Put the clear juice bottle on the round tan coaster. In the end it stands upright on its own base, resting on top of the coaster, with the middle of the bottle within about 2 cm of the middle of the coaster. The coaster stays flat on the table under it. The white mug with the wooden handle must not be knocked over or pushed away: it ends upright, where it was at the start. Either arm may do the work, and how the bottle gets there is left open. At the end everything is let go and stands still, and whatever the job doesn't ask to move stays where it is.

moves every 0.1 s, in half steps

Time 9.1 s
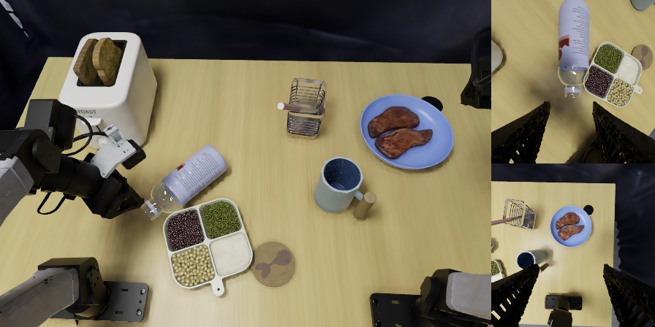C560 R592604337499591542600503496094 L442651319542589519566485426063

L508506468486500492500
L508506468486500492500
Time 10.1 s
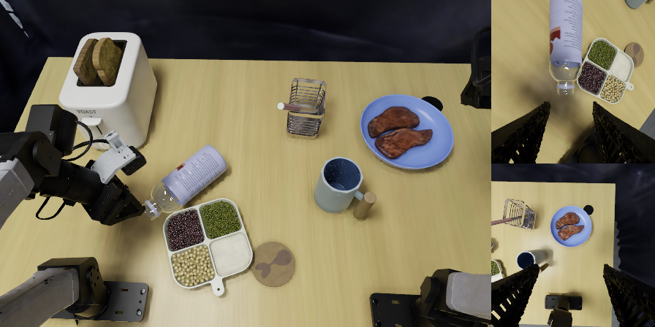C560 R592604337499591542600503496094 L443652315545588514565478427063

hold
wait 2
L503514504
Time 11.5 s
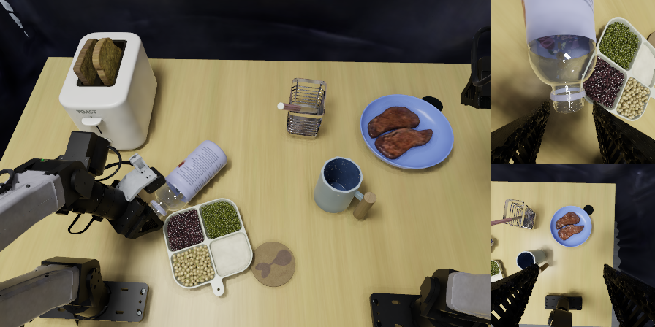C560 R592604337499591542600503496094 L447671315546588510565475428063

L494510528511498506500
L492508523508498507500
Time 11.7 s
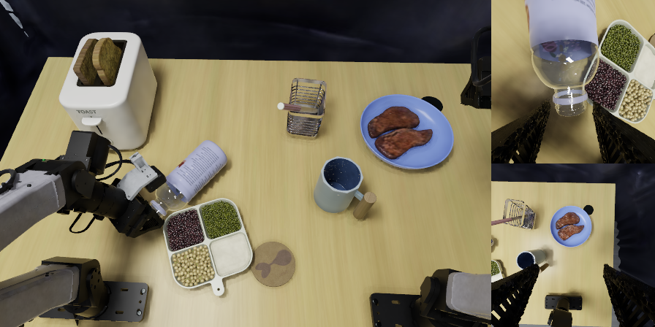C560 R592604337499591542600503496094 L447671316546588512565476428063

L491508520506498506500
L492508518505498507500
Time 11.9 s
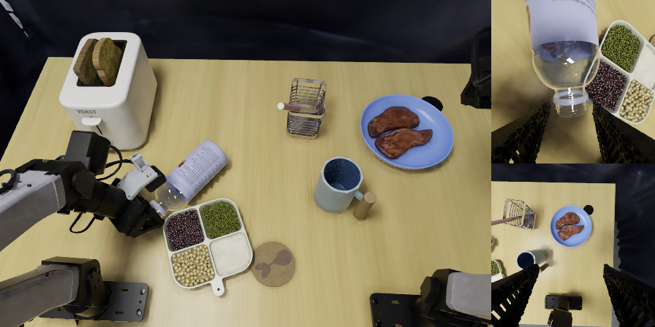C560 R592604337499591542600503496094 L447671316546588512565476428063

L490508518505498507500
L491504516506498506500
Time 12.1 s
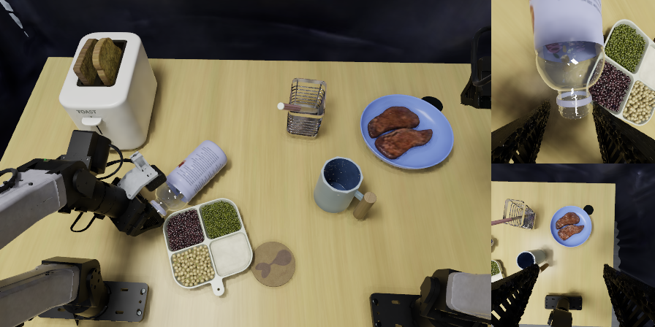C560 R592604337499591542600503496094 L447671317545589512565477428063

L494502511
L497502505
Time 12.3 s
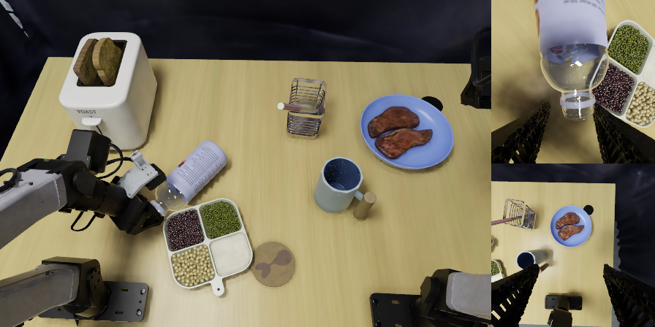C560 R592604337499591542600503496094 L446672318544589514566479428063

L499502502
hold
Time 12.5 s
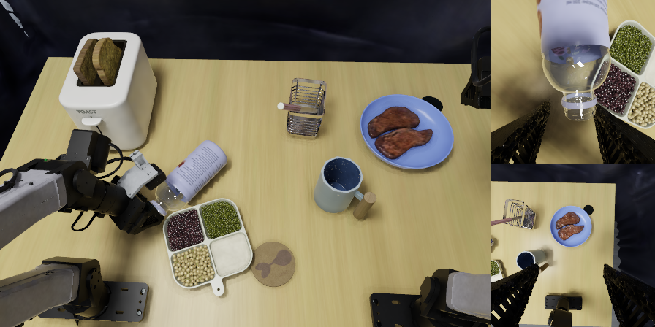C560 R592604337499591542600503496094 L446672318543589515566480428063

hold
hold
L508498498498494499500
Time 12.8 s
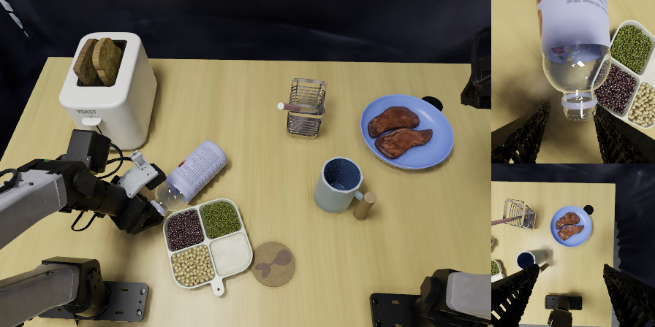C560 R592604337499591542600503496094 L446672318543589515566480428063

L515494497496486498500
L519496503497482496500
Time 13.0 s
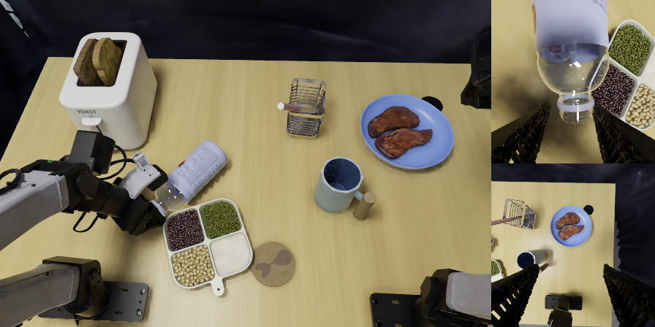C560 R592604337499591542600503496094 L448672317543589514568478430063

L519494515499480497500
L511494517502484496500
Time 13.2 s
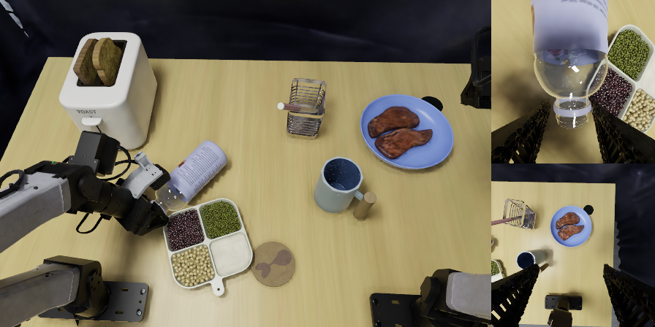C560 R592604337499591542600503496094 L449672318543589515571477433063

L506494517504490497500
L500494512503494499500
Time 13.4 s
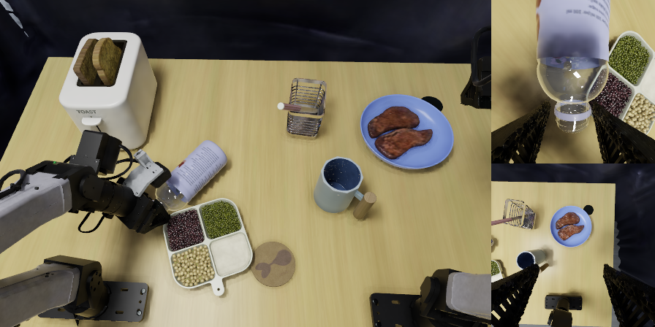C560 R592604337499591542600503496094 L449672319543589516572477435063

L501496507
L501496507
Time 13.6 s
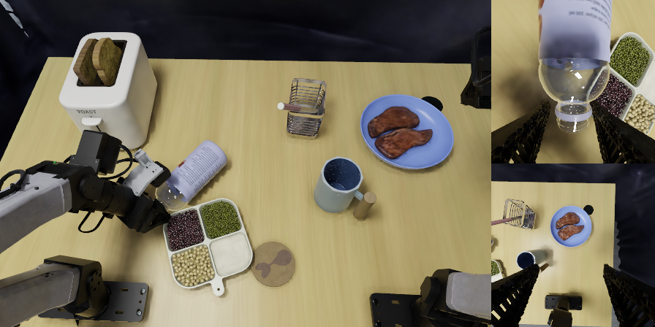C560 R592604337499591542600503496094 L449672319543589516573477435063

L502496505
L502496505
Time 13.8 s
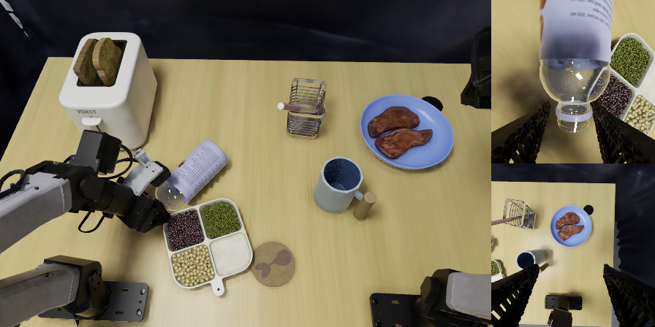C560 R592604337499591542600503496094 L449672319542589517573477436063

L502496505
L500496504
L501496503
L501496503
L501496503
L501496503
L501496503
L501496503
L501496503
L501496503
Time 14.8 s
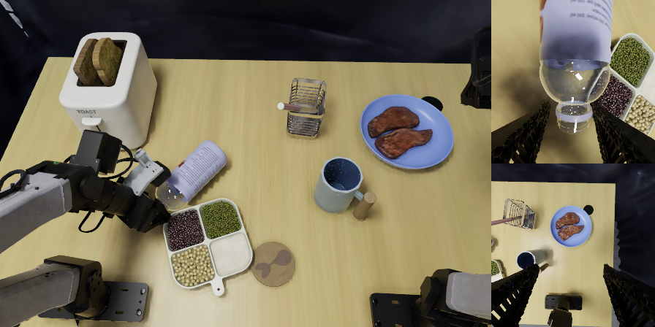C560 R592604337499591542600503496094 L449672319542589517573477435063

L501496503503500499460
L501496503503500499460
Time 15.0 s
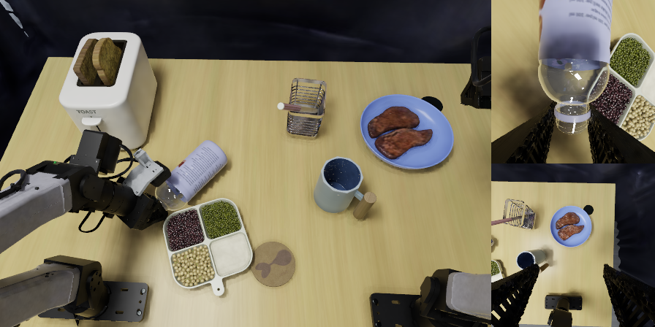C560 R592604337499591542600503496094 L449672319542589517573477435043

L501496503502500501460
L501496503503500499462
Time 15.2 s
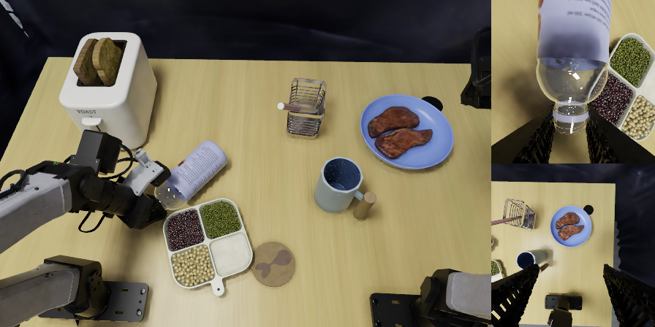C560 R592604337499591542600503496094 L449672319542589517573478435038

L501496503501500498462
L501498503501500498462
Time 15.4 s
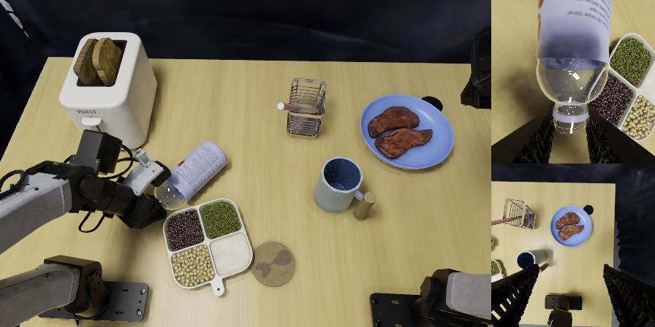C560 R592604337499591542600503496094 L449672319542589517573478435038

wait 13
L502486501498498499490
L502474501496496498490
L504450497486480497490
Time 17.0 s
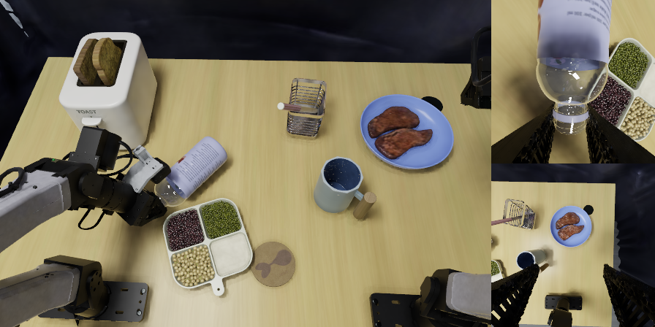C560 R592604337499591542600503496094 L449669321542589519574479436038

L506434489472466496490
L512426479459452491490
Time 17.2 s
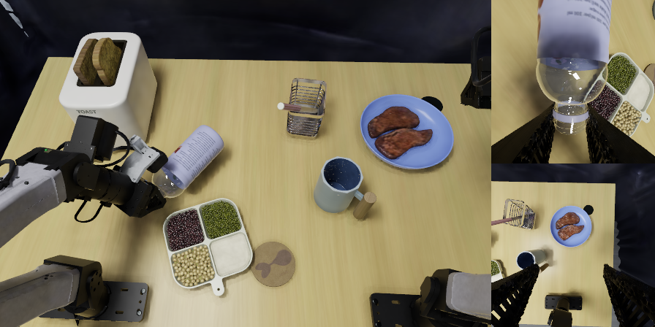C560 R592604337499591542600503496094 L450663323542588520578475443038

L520426468449444488490
L530428455441442483490
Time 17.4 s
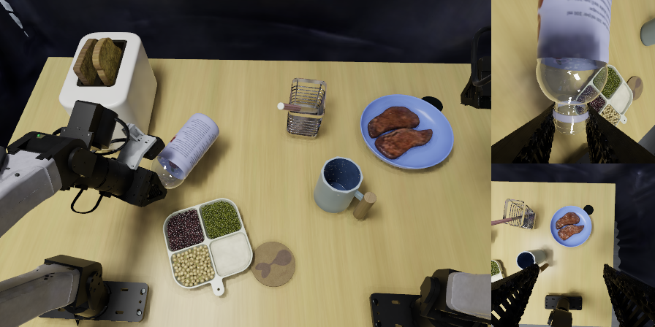C560 R592604337499591542600503496094 L452656323543588518583468455038

L540424449435442480490
L551416444433446477490
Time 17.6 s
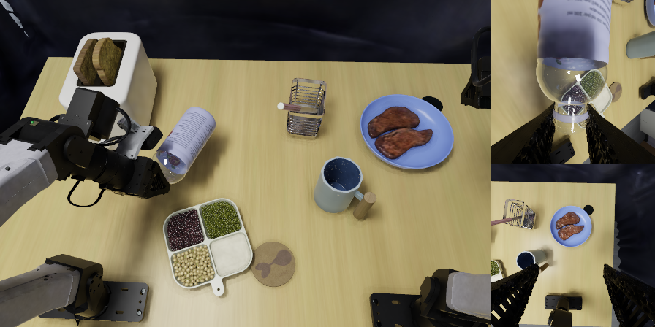C560 R592604337499591542600503496094 L456648322547587514586458470038

L561414440429448475490
L570414431422454475490
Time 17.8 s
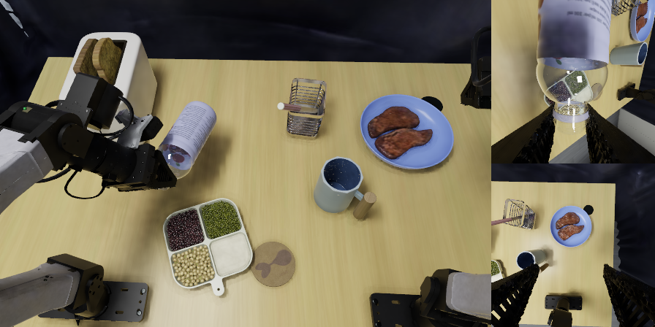C560 R592604337499591542600503496094 L461640320553585509585449485038

L572414428418460475490
L574414424414466478490
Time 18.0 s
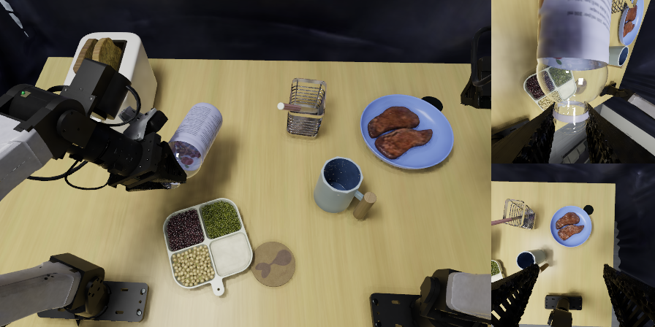C560 R592604337499591542600503496094 L468632316559581500581441501038

L575412422413472480490
L577414419410478485490
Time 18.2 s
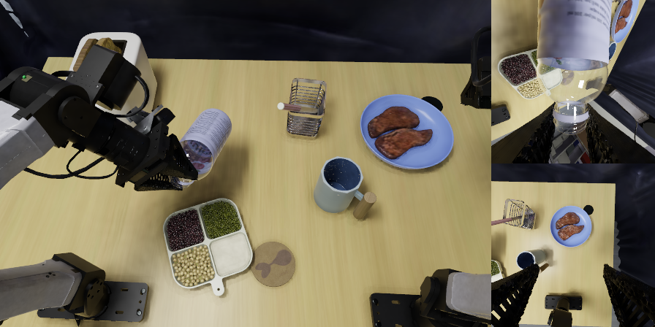C560 R592604337499591542600503496094 L475624312565576490576437515038

L576414416410482489490
L575422418409486496490
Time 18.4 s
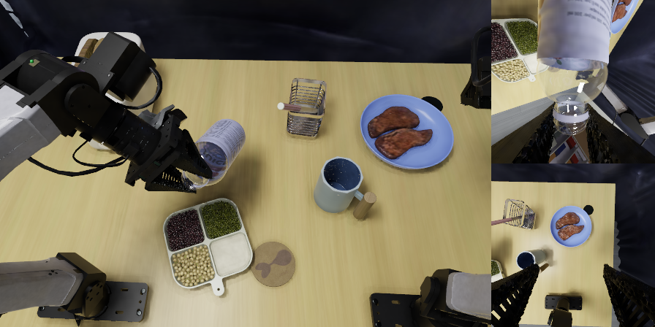C560 R592604337499591542600503496094 L482617307569570478573437529038

L574426420406490501490
L576440428405492511490
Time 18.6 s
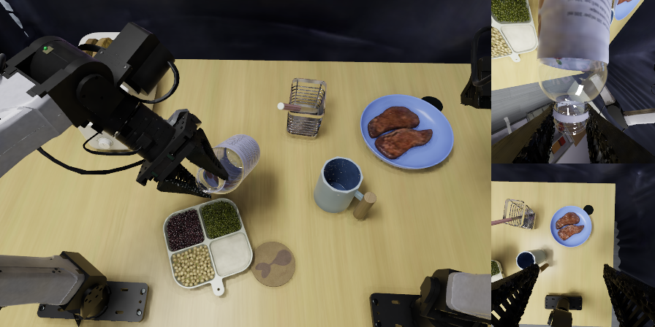C560 R592604337499591542600503496094 L489611302570563466571443541038

L577452431405496519490
L579474439410496531490
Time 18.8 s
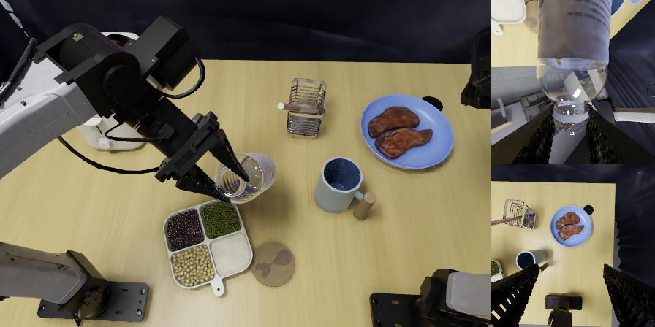C560 R592604337499591542600503496094 L496607298569557454572453551038

L579490443414498537490
L573514454421498543490
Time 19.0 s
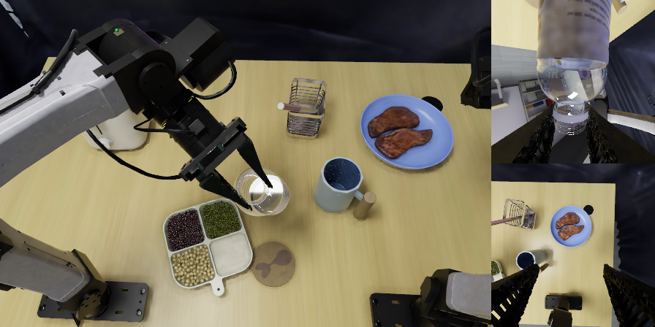C560 R592604337499591542600503496094 L503606295564552444576468557038

L567534461431496547490
L545538472447496542490
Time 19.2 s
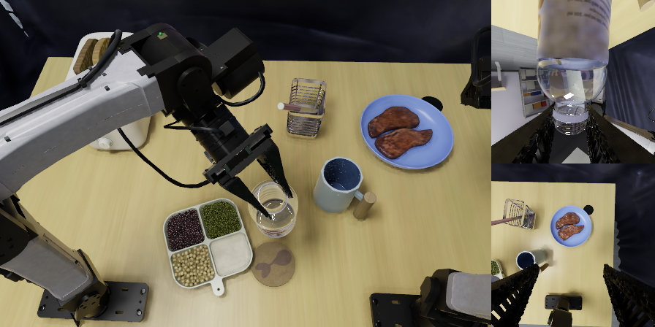C560 R592604337499591542600503496094 L509609292559550437578484560038

L528534479462496532490
L512518486476496519490
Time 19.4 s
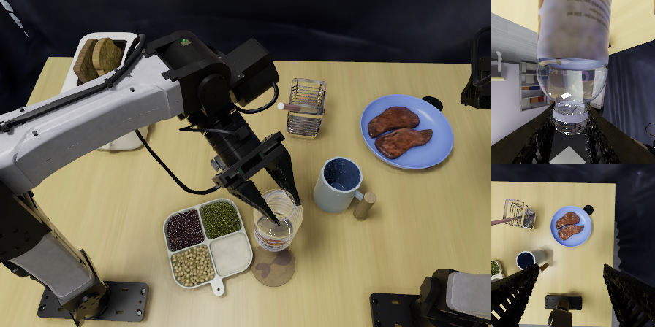C560 R592604337499591542600503496094 L511612291557549434578493562038

L504510489483498514490
L501510489485498510490
